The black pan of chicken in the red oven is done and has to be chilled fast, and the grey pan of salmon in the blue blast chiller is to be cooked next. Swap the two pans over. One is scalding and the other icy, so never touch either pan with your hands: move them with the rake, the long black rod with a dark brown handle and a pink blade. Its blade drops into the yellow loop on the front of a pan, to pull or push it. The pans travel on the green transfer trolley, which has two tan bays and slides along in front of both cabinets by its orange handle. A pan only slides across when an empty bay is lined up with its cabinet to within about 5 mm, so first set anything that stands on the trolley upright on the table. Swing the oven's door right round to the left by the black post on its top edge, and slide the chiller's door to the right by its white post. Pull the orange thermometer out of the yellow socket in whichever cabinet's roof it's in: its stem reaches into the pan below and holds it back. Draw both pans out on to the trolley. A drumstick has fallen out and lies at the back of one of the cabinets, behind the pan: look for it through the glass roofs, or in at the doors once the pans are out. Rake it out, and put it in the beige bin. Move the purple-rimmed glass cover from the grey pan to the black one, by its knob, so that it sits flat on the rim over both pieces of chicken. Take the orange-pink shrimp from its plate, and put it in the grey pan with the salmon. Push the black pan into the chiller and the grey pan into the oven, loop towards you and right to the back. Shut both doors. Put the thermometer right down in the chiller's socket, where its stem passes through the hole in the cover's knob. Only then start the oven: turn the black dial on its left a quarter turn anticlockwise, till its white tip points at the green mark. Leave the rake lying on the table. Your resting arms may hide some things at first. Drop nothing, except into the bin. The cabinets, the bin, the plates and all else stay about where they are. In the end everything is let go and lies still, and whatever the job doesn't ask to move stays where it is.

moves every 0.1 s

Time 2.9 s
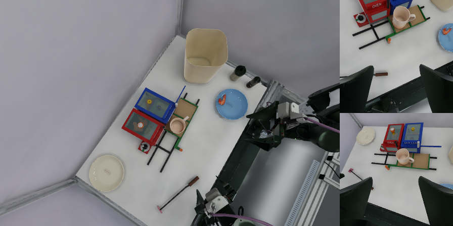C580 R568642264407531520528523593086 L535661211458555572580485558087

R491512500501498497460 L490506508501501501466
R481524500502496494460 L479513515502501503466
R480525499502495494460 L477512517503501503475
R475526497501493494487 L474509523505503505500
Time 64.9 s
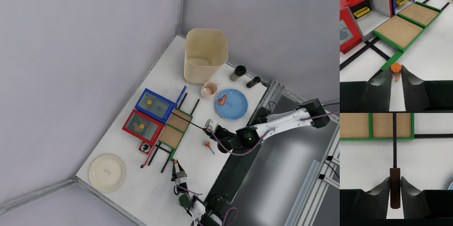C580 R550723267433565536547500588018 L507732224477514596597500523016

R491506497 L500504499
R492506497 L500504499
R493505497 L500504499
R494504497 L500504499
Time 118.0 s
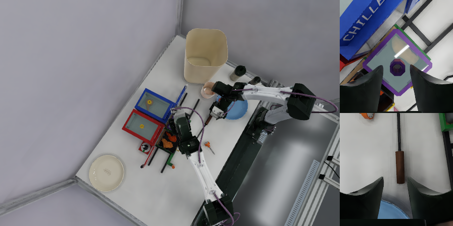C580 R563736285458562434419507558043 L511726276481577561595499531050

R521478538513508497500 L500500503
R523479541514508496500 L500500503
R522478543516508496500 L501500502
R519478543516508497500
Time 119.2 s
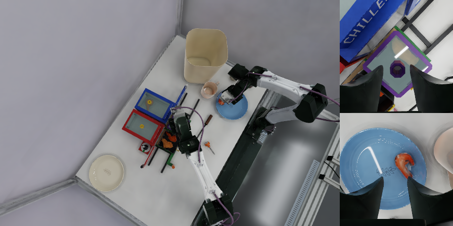C580 R587732312466586462437509577043 L511726277481576562595499531050

R500487522510502504500
R496489519509502505500
R494492517508501506500
R493495516508501506500
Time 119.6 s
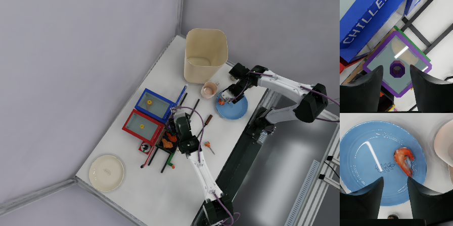C580 R588733314467588465438508578043 L511726277481576562595499530050

R493497515508501506500
R494499514507501506500
R494497513507501505500
R493494514506501506500
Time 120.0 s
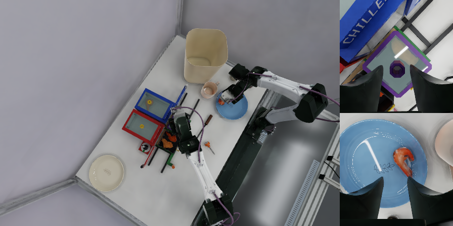C580 R589735314467588466438508578043 L511726277481576562595499530050

R493493514506501505500
R494492513506501505500
R494492512506501505500
R494492512506501505500
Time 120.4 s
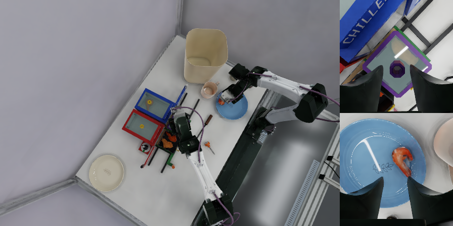C580 R588735315467588467439506579043 L511726277481576562595499530050

R494492511505501505500
R495493509504500504500
R496493507504500503500
R497495504502500502500
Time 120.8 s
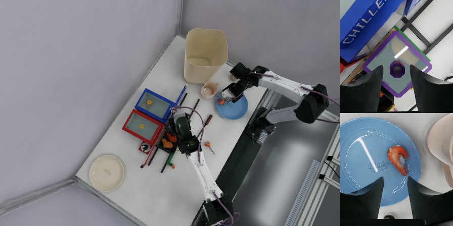C580 R588734317464588470439502579043 L511726277481576562595499530050

R497496503
R498497502
R499498501
hold
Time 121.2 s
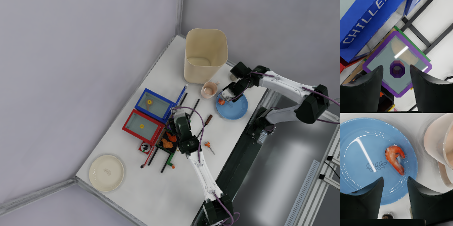C580 R587733317463588471439500579043 L511726277481576562595499530050

hold
hold
R500502499502495500489 L500501500500500500460
R499504499504490500489 L500501500500500500460
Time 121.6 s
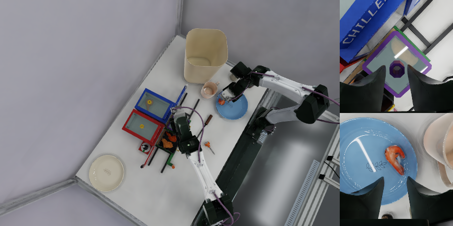C580 R587733317463588471439500579041 L511726277481576562595499530040

R499506498506483500492 L500500500500500500461
R499509498508478500500 L499501499499499501476
R499511497509475499500 L499501499500499501476
R499513495510473499500 L499501499500499501476
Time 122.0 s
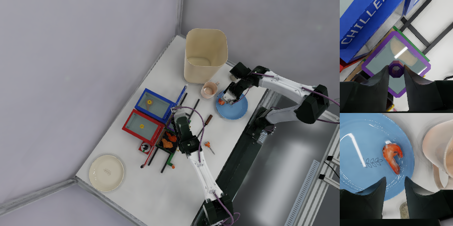C580 R586733319466590473426492567033 L511726277482576562595499530026

R500515494509473498500 L498487499
R501517494509473497500 L499473499
R502524493506479497500 L494467488
R502531492504484497500 L489462479
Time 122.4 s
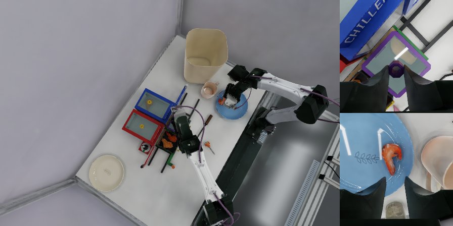C580 R585735319471592475413486548033 L512724276482578560595499530026

R503535492501490496500 L483469467
R502535493500494497500 L476471457
R501527495500496497500 L480475462
R501519495500497498500 L482481464503502501490
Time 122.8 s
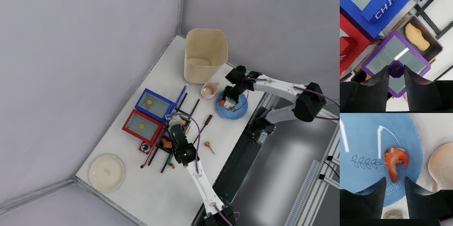C580 R585742318473593475411486544033 L505720265480578559595500533026

R501513494500497498500 L486485469503503501490
R502512493499498497500 L490488471503504500490
R504512491498498496500 L489488475504503501490
R504511491498498496500 L489487481506502502490
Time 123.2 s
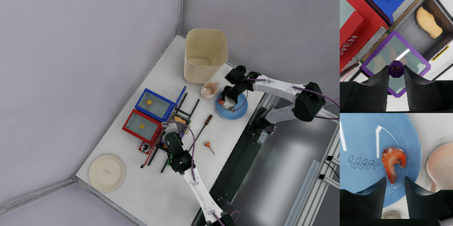C580 R585743318473593475411485542033 L502721256481580557595499532026

R505510492498498497500 L491488485506503502490
R504507494498499498500 L493488488506502502490
R502503498 L493485493506502502490
R502502498 L495486497506502502490
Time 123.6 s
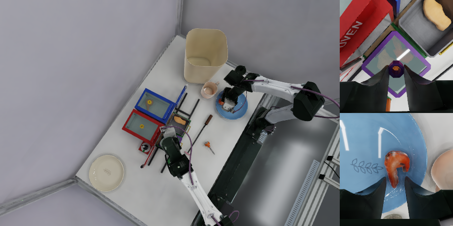C580 R585744317475593474410487542033 L500723251482580557595499531026

R502502498 L497487500507502502490
R502502498 L498490501507502502490
R502502498 L498493501506501502490
R502502499 L497492501506501502490
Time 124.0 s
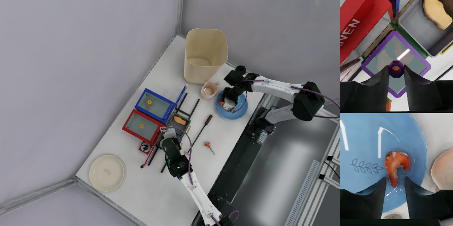C580 R585745317475593474410487541033 L500725251483580558595499530026

R501501499 L496490501506501502490
R502502498 L497489500505501502490
R501501499 L498488500504501501490
R501501499 L498488499504500501490
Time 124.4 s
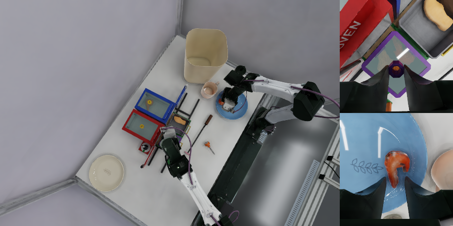C580 R585745317475593474410487541033 L500725252482579559595499530026

R501501499 L498488499504500501490
R501501499 L498488499504500501490
R501501499 L498489500504500501490
R501501499 L498489500504500501490
L499492502503501501490
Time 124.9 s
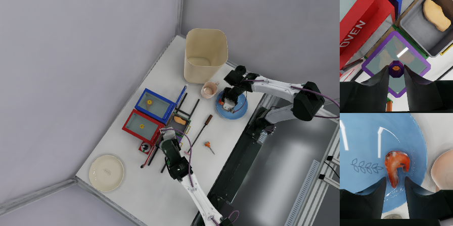C580 R585745317475593474410487541033 L499723251482577561595499530026

R501501499 L500497502
R501501499
L500503500
R501501499 L500503500
L500503500
L500502500
R501501499 L500503500
R501501499 L500502500
L500502500
R501501499 L500502500
L500502500
R501501494500500499491 L500506500
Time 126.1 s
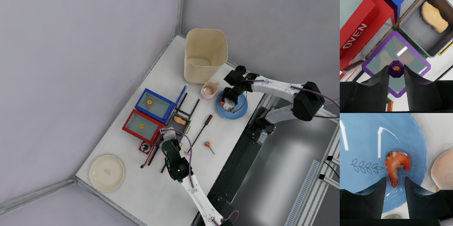C580 R585745317475593474410487541032 L499722252482576562596499529026

R502501489499500499491 L500510500
R502501489499501499469 L500514500
R500501491499501500472 L500517500
R500501492498501500473 L500514500
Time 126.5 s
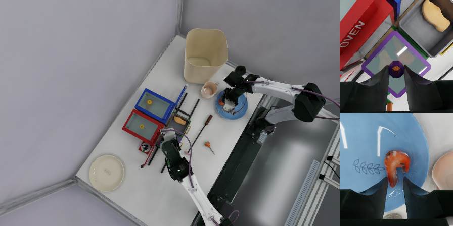C580 R586745316475594476409487540027 L499724251482576562596499529026

R500501493498501500473 L500510501
R500501493497501500473 L499507501
R500501493 L499506501
R501488492 L500507501
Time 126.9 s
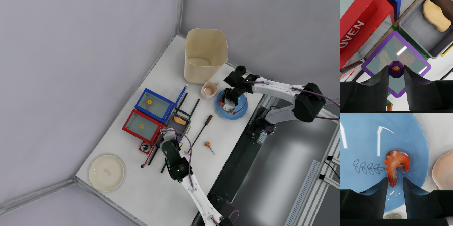C580 R586745316475594476409487540027 L499724252482576562596499529026

R502474491 L500507501
R504460487497502500490 L500507500
R504447486497503501490 L501505500
R499449491499504503490 L501503499
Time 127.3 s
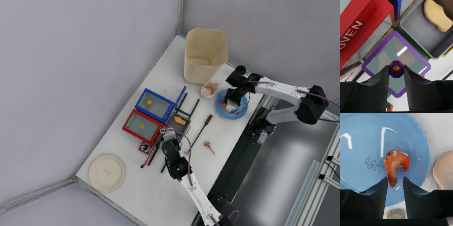C580 R588738314477594474409489540027 L499726252482576562596499529026

R498451483498507503490
R499456473495509501490
R499453467494511501490
R484454470494514503490
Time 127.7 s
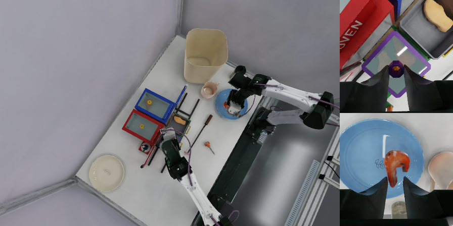C580 R588728307477594473411491544027 L499726252482576562596499529026

R472460473493516503490
R462467475492516503490
R456473479492516502490
R453477483492517502490
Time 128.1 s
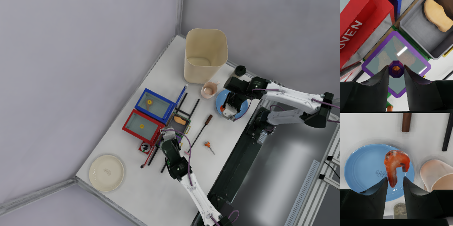C580 R579721300475592471415494553027 L499726252482576562596499529026

R450478485493516503490
R461481490495514504490
R458480492496512505490
R455480494496512506490
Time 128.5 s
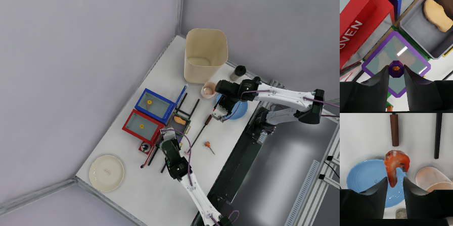C580 R570720297475592470420498560027 L499726252482576562596499529026

R445479493496511506490
R456481495497509506490
R455482496496509506490
R454482497496509506490
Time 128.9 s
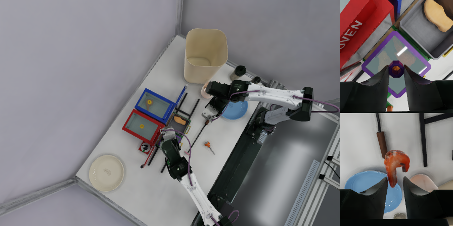C580 R559719295474591469425500566027 L499726252482576562596499529026

R445480498496509507490
R456483496497507506490
R460483496497506506490
R463482497497506506490
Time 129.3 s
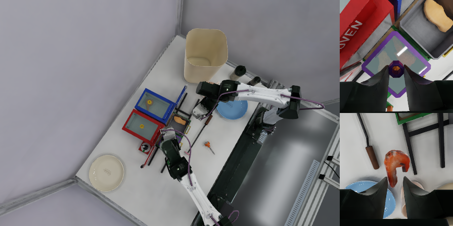C580 R548719295472591469428501570027 L499726252482576562596499529026

R461481499497505507490
R465483498497505506490
R472484497497504505490
R479482496498503505490
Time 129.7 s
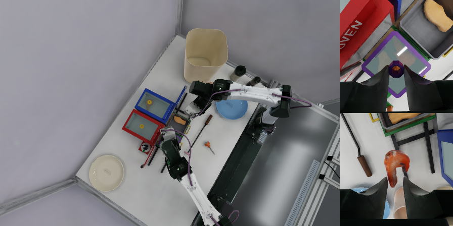C580 R538719296469590470431501572027 L499726252482576562596499529026

R481482496498503505490
R483482496498503505490
R482483497498503505490
R482484497498502504490
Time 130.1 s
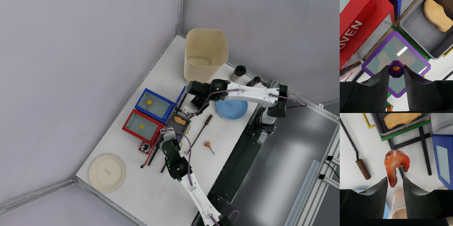C580 R535719296469590470432501573027 L499726252482576562596499529026

R482483497498502504490
R482483496498502505490
R486483496498502505490
R489483496498502505490
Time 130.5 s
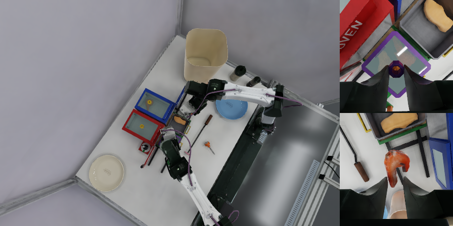C580 R533719296469590470433501574027 L499726252482576562596499529026

R490483497498502505490
R490483497498501505490
R490483497498501505490
R490483497498501505490
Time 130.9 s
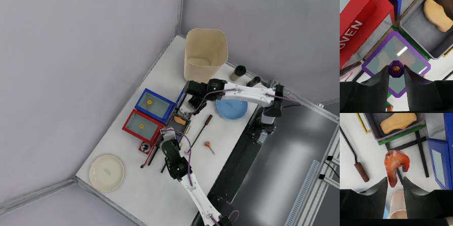C580 R532718296468590469433501574027 L499726252482576562596499529026

R492485496498501505490
R496491497499501503490
R499495497
R499496499
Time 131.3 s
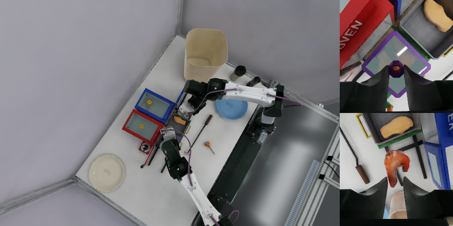C580 R530716295466588468434501575027 L499726252482576562596499529026

R499496500
R499496501
R499496501
R499496501
R499496501
R499496501
R499497501
R499497501
R499497501
R500497501
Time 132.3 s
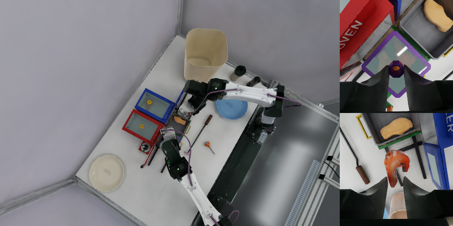C580 R530715295465588468434500575027 L499726252482576562596499529026

hold
hold
hold
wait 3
L500500500500499500524
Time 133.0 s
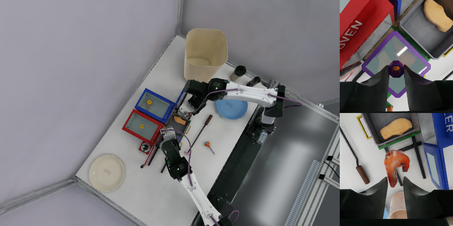C580 R530715295464588469434500575027 L499726252482576562596499529026

L500500500500499500524
L500500500500499500523
hold
L502500500
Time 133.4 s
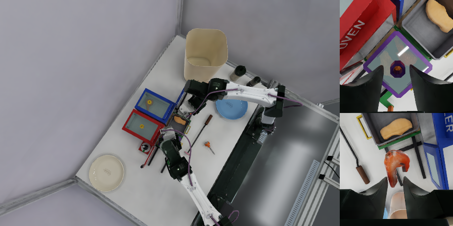C580 R530715295464588469434500575027 L498726252480576562595500530049

hold
hold
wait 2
R495502495500505499490 L503486496
R491502489500510498490 L504472491
